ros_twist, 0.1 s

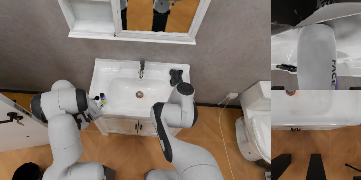R 329 -216 315, -2 0 -100, 0 -100 0, 78. L 491 257 21, 70 -64 -31, 67 74 1, 66. Camera 4 -35 1185, 46 2 -89, 7 -100 1

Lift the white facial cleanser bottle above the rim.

right_twist: {linear: {x: 0.000, y: 0.000, z: 0.000}, angular: {x: 0.00, y: 0.00, z: 0.00}}
right_gripper: {position: 0.078}
left_twist: {linear: {x: 0.000, y: 0.000, z: 0.000}, angular: {x: 0.00, y: 0.00, z: 0.00}}
left_gripper: {position: 0.066}
